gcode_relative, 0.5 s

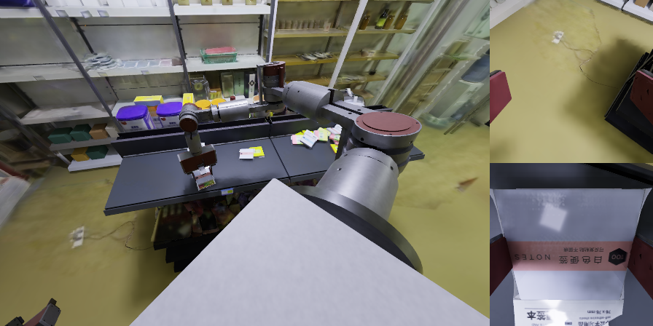R 515 -288 52, 0 0 -100, 36 93 0, 76. L 560 433 -93, 75 3 -66, 3 -100 -1, 84. Base. Head -49 49. Camera 38 -43 700, 44 -51 -74, -75 -67 2

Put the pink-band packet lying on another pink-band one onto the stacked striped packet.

T1 G91 G1 X-0.2 Y1.8 Z-14.1 A0.3 B-0.2 C0.1 S84.0
T2 G91 G1 X-0.2 Y0.3 Z0.0
